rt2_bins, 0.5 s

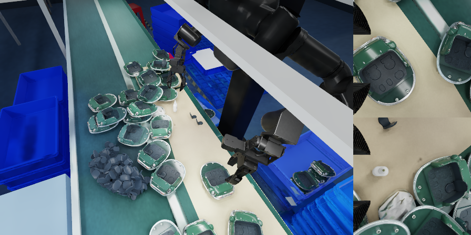R 182 -207 159, 30 33 -90, 74 -67 1, 66. L 197 433 198, 24 -20 -95, -64 -77 0, 71. Camera 544 676 952, -26 -61 -75, -92 39 0

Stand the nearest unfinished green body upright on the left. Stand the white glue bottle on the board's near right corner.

0 124 131 126 126 130 132 104 128 128 127 128 127 128 85
